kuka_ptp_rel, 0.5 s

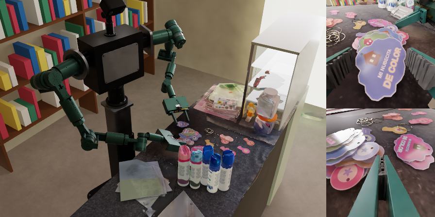R joints -66 94 48 -56 56 25 -50, 419 144 28, 26 82 -51, 95 -30 0, 0. L joints 121 78 -53 -100 84 31 -93, 281 269 53, 83 -34 -45, -35 -93 7, 73. Torso joints 213. Base. Camera 1413 -943 1281, -60 56 -56, 68 73 0

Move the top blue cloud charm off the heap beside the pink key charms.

L: PTP_REL {A1 2.89, A2 -2.47, A3 0.18, A4 -3.39, A5 0.55, A6 -1.10, A7 0.01}
L: GRIP(69.6)
